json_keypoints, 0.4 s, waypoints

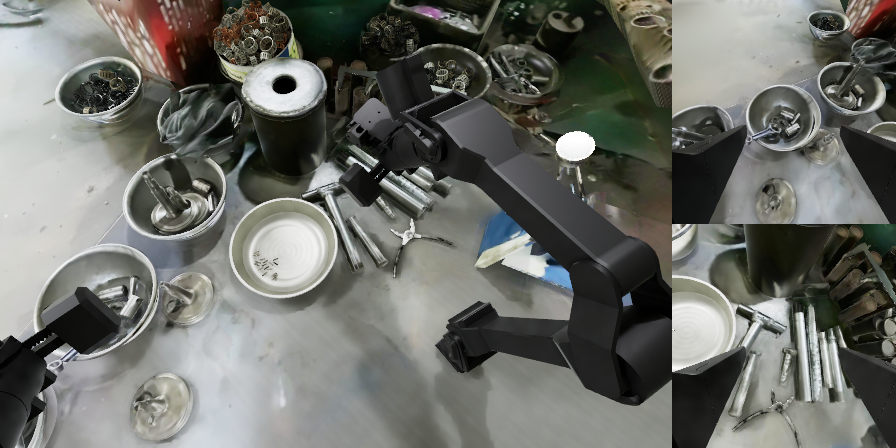R 337 -281 210, 56 -9 -83, 14 -97 20, 86. L 349 240 286, 74 3 -67, 4 -100 0, 86. Camera 90 -4 690, 35 -27 -90, -61 -79 0
{"right": {"points": [270.4, -270.1, 308.8, 329.6, -229.2, 199.1, 344.8, -331.9, 220.2]}, "left": {"points": [259.7, 236.4, 366.7, 350.8, 187.1, 286.3, 346.2, 292.9, 285.9]}}

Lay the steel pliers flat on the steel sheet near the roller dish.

{"right": {"points": [240.2, -324.9, 219.8, 237.1, -289.6, 93.5, 286.5, -381.7, 111.0]}, "left": {"points": [259.7, 236.4, 366.7, 350.8, 187.1, 286.3, 346.2, 293.0, 285.9]}}
